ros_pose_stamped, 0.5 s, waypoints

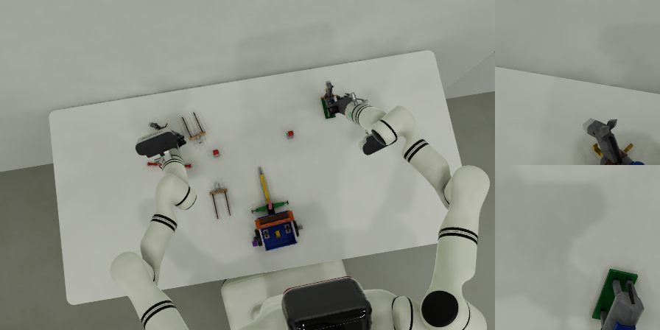R 549 -255 96, 49 10 -86, -20 98 0, 24. L 568 243 87, 63 9 -77, 12 -99 -1, 22. Camera 222 81 1385, 16 -3 -99, -25 -97 -1
right_pose: {position: {x: 0.5491, y: -0.2551, z: 0.0957}, orientation: {x: -0.097, y: 0.961, z: 0.027, w: 0.259}}
right_gripper: {position: 0.0239}
left_pose: {position: {x: 0.5676, y: 0.2426, z: 0.0872}, orientation: {x: -0.939, y: -0.057, z: -0.338, w: 0.025}}
left_gripper: {position: 0.0223}

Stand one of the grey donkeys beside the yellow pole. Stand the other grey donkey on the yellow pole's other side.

right_pose: {position: {x: 0.5544, y: -0.2534, z: 0.0761}, orientation: {x: -0.098, y: 0.960, z: 0.026, w: 0.260}}
right_gripper: {position: 0.0247}
left_pose: {position: {x: 0.5822, y: 0.2397, z: 0.0745}, orientation: {x: -0.939, y: -0.057, z: -0.339, w: 0.022}}
left_gripper: {position: 0.0228}
